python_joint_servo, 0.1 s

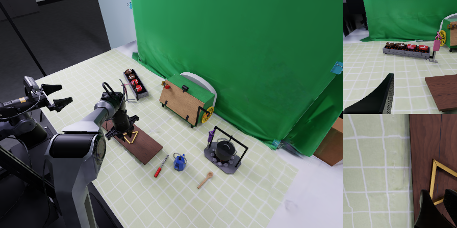R joints 48 118 -88 1 63 -45, 279 4 57, 1 1 -100, 100 2 1, 23. L joints 4 0 2 -12 15 15, 181 297 168, 98 1 -19, 1 -100 -3, 100. Camera 125 -444 698, 45 48 -75, 74 -68 0
right.servo_j([0.831, 2.060, -1.534, 0.014, 1.094, -0.786])
right.gripper.move(0.023)
left.servo_j([0.065, -0.007, 0.032, -0.214, 0.256, 0.256])
left.gripper.move(0.100)

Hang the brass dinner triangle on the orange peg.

right.servo_j([0.826, 2.084, -1.501, 0.015, 1.041, -0.784])
right.gripper.move(0.024)
